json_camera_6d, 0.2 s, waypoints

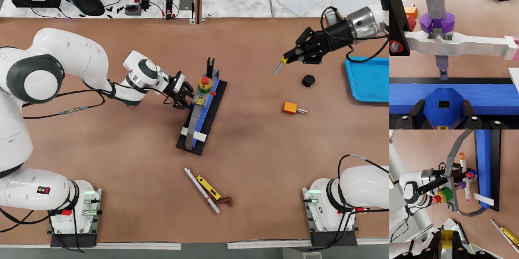R 310 -237 763, -83 30 48, 55 60 58, 16. L -1 -119 1082, 75 47 47, -34 88 -33, 49. Camera 1046, 0 -36 -93
{"right": {"position": [0.310, -0.237, 0.763], "rotation": [0.116, -0.740, 0.663, 0.552, 0.603, 0.576], "gripper": 0.016}, "left": {"position": [-0.001, -0.119, 1.082], "rotation": [0.570, -0.089, -0.817, -0.343, 0.878, -0.335], "gripper": 0.049}}

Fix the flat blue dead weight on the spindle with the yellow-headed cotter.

{"right": {"position": [0.310, -0.237, 0.763], "rotation": [0.116, -0.740, 0.663, 0.552, 0.603, 0.576], "gripper": 0.000}, "left": {"position": [0.016, -0.115, 1.081], "rotation": [0.568, -0.090, -0.818, -0.341, 0.878, -0.334], "gripper": 0.009}}
